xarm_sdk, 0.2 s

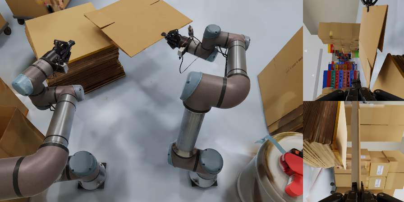R 673 -102 416, 57 82 -1, 0 1 100, 6. L 460 350 540, 91 -42 -7, -6 2 -100, 1. Camera -335 -2 1211, 57 -2 -82, -2 -100 1
right.set_servo_cartesian([673.4, -101.9, 416.2, 90.3, 0.5, 145.5])
right.set_gripper_position(54)
left.set_servo_cartesian([460.2, 349.6, 540.1, -93.8, -0.3, -114.7])
left.set_gripper_position(9)

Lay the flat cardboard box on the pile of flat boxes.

right.set_servo_cartesian([695.8, 7.3, 411.1, 90.5, 0.2, 143.2])
right.set_gripper_position(0)
left.set_servo_cartesian([460.3, 349.6, 540.0, -93.7, -0.3, -114.8])
left.set_gripper_position(5)
